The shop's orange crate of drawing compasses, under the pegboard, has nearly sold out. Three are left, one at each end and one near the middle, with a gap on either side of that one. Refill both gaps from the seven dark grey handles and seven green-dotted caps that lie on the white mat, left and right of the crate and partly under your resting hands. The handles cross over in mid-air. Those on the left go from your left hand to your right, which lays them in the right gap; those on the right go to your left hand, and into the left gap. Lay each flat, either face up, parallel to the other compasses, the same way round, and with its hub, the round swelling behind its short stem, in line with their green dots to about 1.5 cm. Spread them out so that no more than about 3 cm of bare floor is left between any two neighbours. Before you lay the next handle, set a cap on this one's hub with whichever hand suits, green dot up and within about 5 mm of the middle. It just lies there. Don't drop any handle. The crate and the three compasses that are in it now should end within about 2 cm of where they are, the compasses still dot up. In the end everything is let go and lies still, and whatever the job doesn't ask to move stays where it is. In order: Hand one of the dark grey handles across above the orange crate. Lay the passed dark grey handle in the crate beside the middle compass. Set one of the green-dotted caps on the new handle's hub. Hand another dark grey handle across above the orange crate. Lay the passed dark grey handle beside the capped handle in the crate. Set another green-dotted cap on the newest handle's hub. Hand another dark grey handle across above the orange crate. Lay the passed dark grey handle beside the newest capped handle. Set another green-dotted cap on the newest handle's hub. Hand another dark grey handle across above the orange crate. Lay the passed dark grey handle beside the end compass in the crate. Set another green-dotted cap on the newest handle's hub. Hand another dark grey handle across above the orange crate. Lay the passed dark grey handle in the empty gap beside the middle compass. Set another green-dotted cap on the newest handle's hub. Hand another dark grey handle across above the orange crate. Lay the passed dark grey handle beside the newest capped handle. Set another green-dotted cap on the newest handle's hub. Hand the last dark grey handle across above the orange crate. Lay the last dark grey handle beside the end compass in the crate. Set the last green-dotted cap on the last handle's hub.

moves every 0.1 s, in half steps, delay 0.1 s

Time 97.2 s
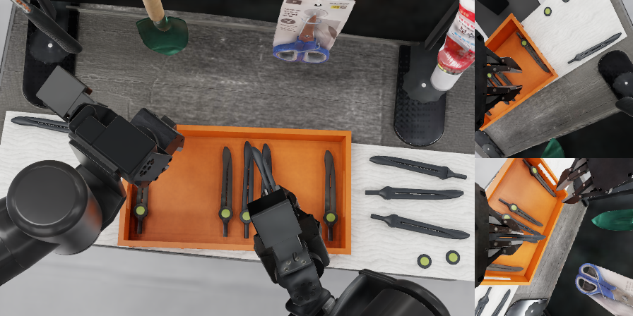C578 R513719284487568572595488529013e578655189 L472715299514598516558479579025e406643230

R506508504497520508490 L457508513496488502500
R506508504497516508490e475516482 L461506511498490502500
R510506505499520508490e471516482 L461508511496490502500
R510508503497522508490 L453508513496488502500
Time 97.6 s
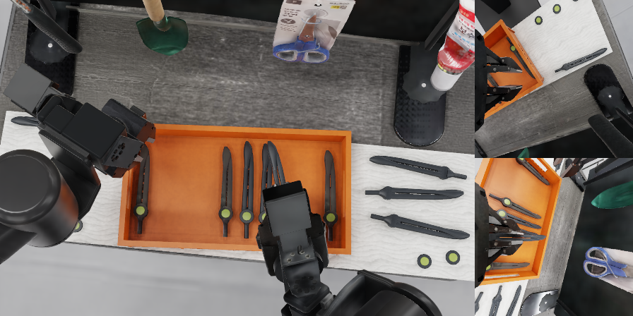C578 R516720286494569572599494514013e574658186 L463716302511598515551482584025e403643230

R502506500496512506490 L472504508498492500500
R502502504498510504490 L478504507498494500500
R504504504498512504490 L478506505498494500500
R502504504498510504490 L476504508498494502500
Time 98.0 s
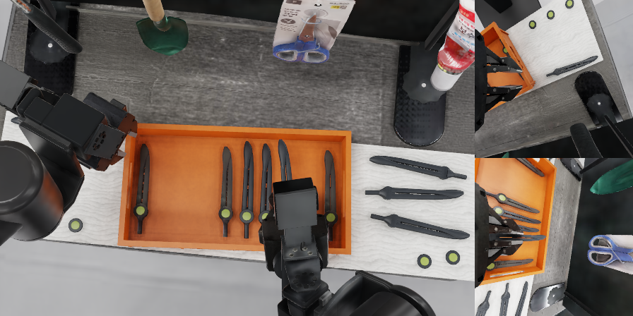C578 R517721286499570571600497505013e570660184 L458717303510599514547483586025e402642230

R502502502498508504490 L480504505
R502502502500508504490 L482504505500496500500
R502502502500508504490 L482502507500494500500
R502504502498508504490 L482504505e494490506
